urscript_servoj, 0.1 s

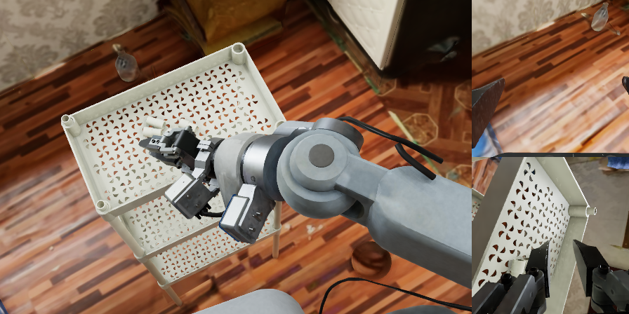R joints -51 -59 64 121 73 2 -30, 376 34 851, 59 60 -55, 39 39 84, 23. L joints 40 -46 -31 -70 -14 36 48, 658 450 382, 74 -32 -59, -37 -93 3, 101. Camera -2 -5 1658, 37 -8 -92, -32 -95 -5
servoj([-0.8849, -1.0305, 1.1204, 2.1202, 1.2702, 0.0404, -0.5220]) # right
rq_move(198) # right
servoj([0.6910, -0.7997, -0.5496, -1.2227, -0.2522, 0.6369, 0.8300]) # left
rq_move(0) # left

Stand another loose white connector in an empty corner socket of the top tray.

servoj([-0.8892, -1.0195, 1.1167, 2.1090, 1.3938, -0.0531, -0.5420]) # right
rq_move(196) # right
